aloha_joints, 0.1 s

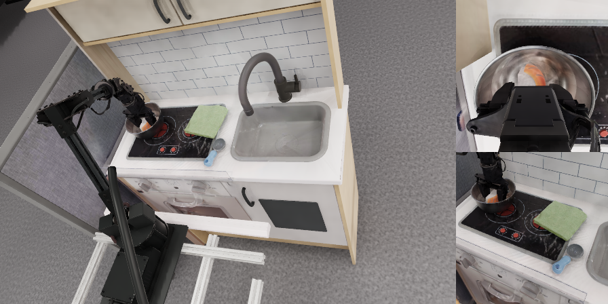R joints 26 29 4 3 57 21, 336 165 96, -1 1 -100, 4 -100 -1, 42. Camera -185 -509 764, 49 43 -76, 25 -90 -34
[0.446, 0.509, 0.064, 0.054, 0.992, 0.370, 0.81]

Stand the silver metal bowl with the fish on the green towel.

[0.386, 0.404, 0.067, 0.116, 1.068, 0.295, 0.71]
